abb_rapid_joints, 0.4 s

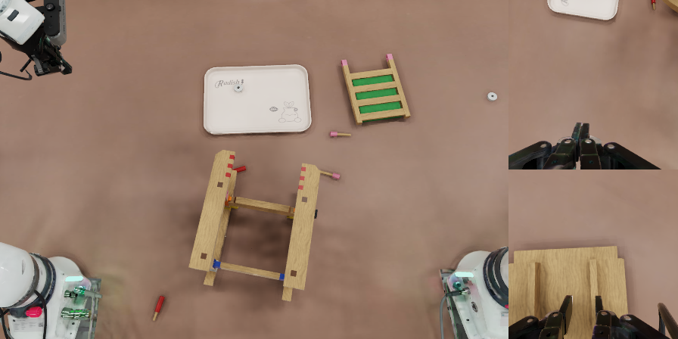R joints -60 -3 4 -158 35 151 -113, 245 -827 86, 22 13 -97, 48 -88 -1, 26. L joints -8 -22 -1 -139 -9 122 76, 433 435 302, 3 -14 -99, -98 -18 -1, 0. Camera -82 7 1034, 35 2 -94, -1 -100 -2
T_ROB_R: MoveAbsJ [-60.0,-3.1,4.0,-157.8,34.6,151.0,-113.5], vmax, fine, tool0;
T_ROB_R: g_MoveTo 26.3;
T_ROB_L: MoveAbsJ [-8.1,-21.7,-0.9,-139.2,-9.2,121.8,75.9], vmax, fine, tool0;
T_ROB_L: g_MoveTo 0.0;

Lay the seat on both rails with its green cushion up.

T_ROB_R: MoveAbsJ [-61.6,-0.8,2.1,-155.8,34.3,150.3,-117.5], vmax, fine, tool0;
T_ROB_R: g_MoveTo 26.4;
T_ROB_L: MoveAbsJ [-8.1,-21.7,-0.9,-139.3,-9.2,121.8,75.9], vmax, fine, tool0;
